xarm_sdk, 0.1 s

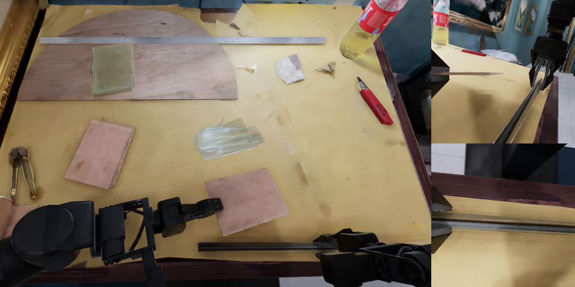R 85 -231 33, 0 26 -96, 100 5 1, 19. L 184 22 84, 23 -94 -27, -29 19 -94, 3. Camera 160 30 572, 33 -3 -94, -2 -100 2
right.set_servo_cartesian([84.9, -230.8, 33.0, 179.5, -15.3, 92.8])
right.set_gripper_position(155)
left.set_servo_cartesian([183.7, 22.3, 84.0, -105.8, -13.1, -162.4])
left.set_gripper_position(24)

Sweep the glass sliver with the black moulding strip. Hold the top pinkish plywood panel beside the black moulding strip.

right.set_servo_cartesian([81.2, -232.6, 27.0, 179.8, -15.1, 93.0])
right.set_gripper_position(50)
left.set_servo_cartesian([181.2, 5.4, 84.8, -108.0, -4.5, -166.6])
left.set_gripper_position(0)
